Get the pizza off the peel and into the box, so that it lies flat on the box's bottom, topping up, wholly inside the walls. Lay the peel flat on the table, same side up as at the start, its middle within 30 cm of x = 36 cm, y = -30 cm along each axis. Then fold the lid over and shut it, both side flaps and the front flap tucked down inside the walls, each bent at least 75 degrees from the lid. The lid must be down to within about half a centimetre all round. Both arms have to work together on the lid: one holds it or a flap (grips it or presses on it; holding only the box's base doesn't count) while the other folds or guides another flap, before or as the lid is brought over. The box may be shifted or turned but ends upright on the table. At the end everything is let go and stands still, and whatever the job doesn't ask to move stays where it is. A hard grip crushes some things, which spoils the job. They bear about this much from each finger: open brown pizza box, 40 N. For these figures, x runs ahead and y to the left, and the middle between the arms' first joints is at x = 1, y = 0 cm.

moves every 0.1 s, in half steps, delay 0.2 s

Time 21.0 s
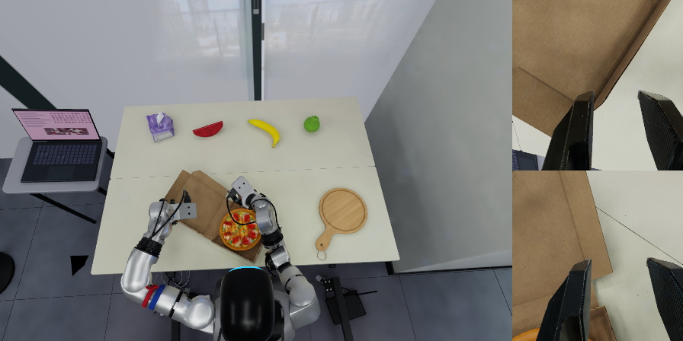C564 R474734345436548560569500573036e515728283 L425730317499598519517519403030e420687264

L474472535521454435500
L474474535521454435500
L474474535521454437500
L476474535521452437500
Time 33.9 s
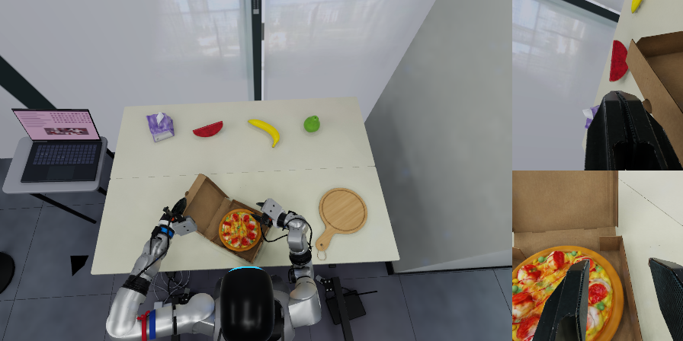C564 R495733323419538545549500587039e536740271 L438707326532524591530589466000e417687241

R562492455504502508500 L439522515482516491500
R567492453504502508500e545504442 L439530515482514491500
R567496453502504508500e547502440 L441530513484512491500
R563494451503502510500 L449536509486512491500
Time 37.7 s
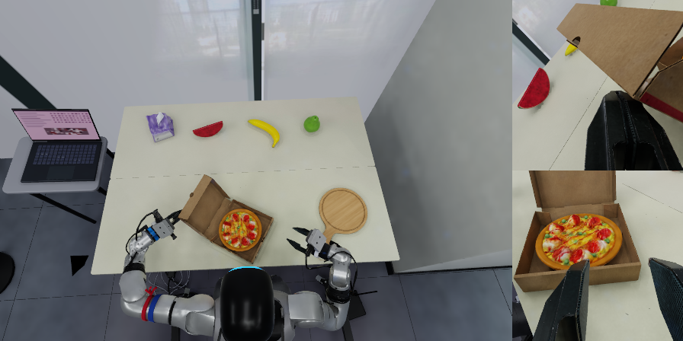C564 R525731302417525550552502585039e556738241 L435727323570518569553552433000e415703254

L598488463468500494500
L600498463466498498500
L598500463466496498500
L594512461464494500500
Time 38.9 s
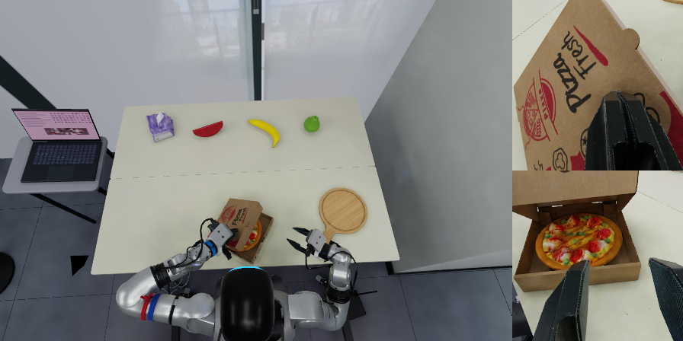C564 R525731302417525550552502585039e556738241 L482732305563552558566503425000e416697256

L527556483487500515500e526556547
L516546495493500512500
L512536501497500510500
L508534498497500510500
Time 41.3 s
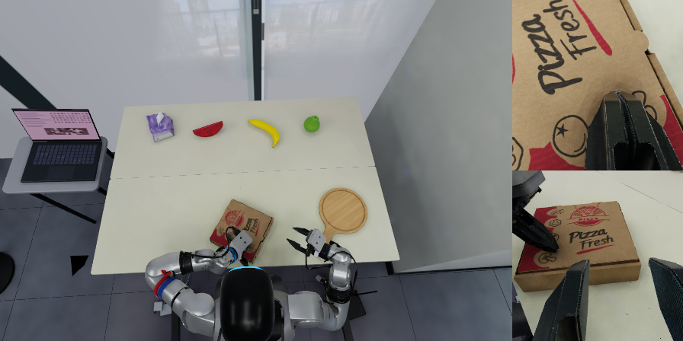C564 R525731302417525550552502585039e556738241 L490755300551572548568500427000e424713271

L488474505502498498540
L477448511502498498540
L447430517504494494539
L425426522504492492520
L402438531509486488507
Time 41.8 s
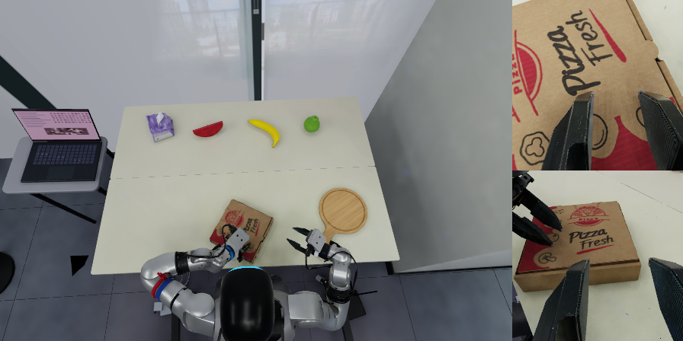C564 R525731302417525550552502585039e556738241 L488751302550570550569502428030e423710270

L402448535511488485500
L392464542517486485500
L387468550521484485500
L383478552521482485500
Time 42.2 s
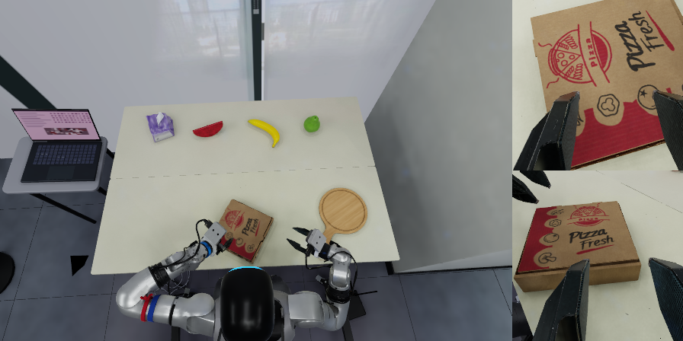C564 R525731302417525550552502585039e556738241 L468740306549566557576500435050e415696253

L377486552521480485500
L396492540517482489500
L418496530514486493500
L451496517508490496500
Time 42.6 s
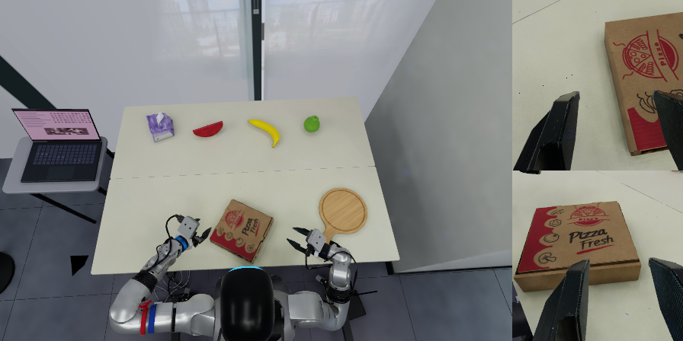C564 R525731302417525550552502585039e556738241 L449738314548555568582499443050e415690245

L471498510504494500500
L486498505
L488498503
L490498503
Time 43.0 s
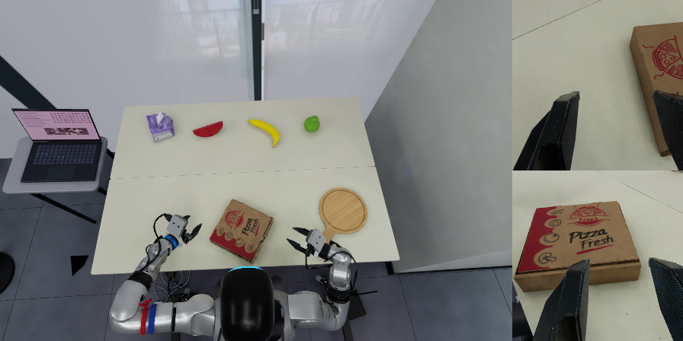C564 R525731302417525550552502585039e556738241 L442737316547551572584499446050e415690245

L490498503
L490498503
L494500502
L496500502
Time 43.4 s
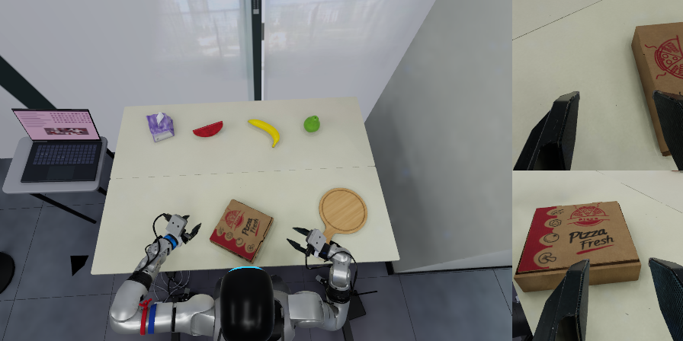C564 R525731302417525550552502585039e556738241 L442737317547551573584499446050e415690245

hold
hold
hold
hold
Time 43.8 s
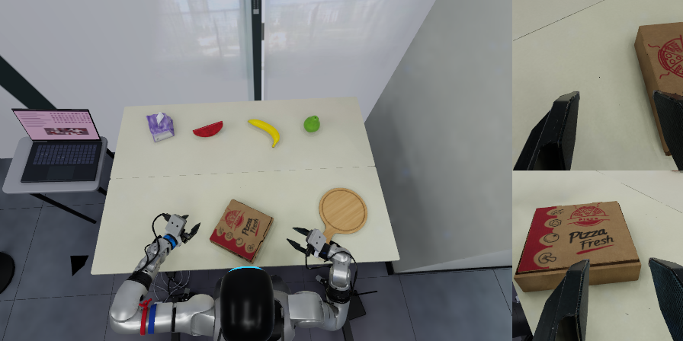C564 R525731302417525550552502585039e556738241 L441737317546551573585500447050e415690245

hold
hold
hold
hold
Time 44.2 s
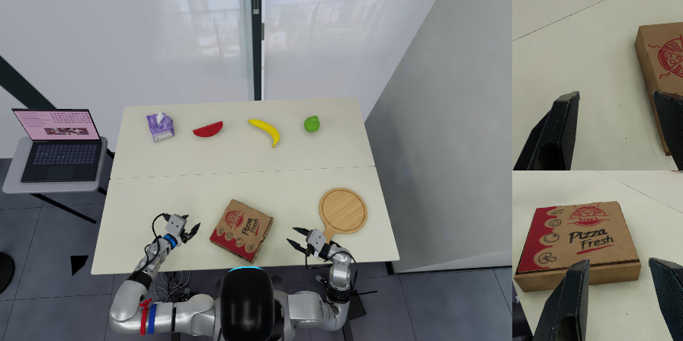C564 R525731302417525550552502585039e556738241 L441737317546551573585500447050e415690245

hold
hold
hold
hold
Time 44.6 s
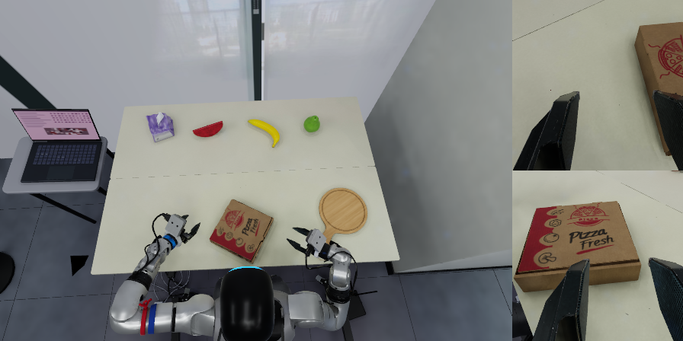C564 R525731302417525550552502585039e556738241 L441737317546551573585500447050e415690245

done
